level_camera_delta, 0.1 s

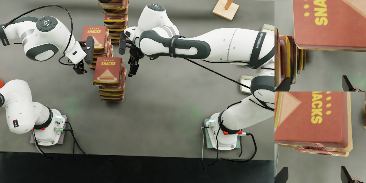R -39 914 433, -32 89 -32, -1 33 94, 89. L -262 915 468, 15 99 6, -4 6 -100, 89. Camera 1242, 0 94 33, 100 0 0

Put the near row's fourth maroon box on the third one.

R507504512499499503500 L493503497500504501500
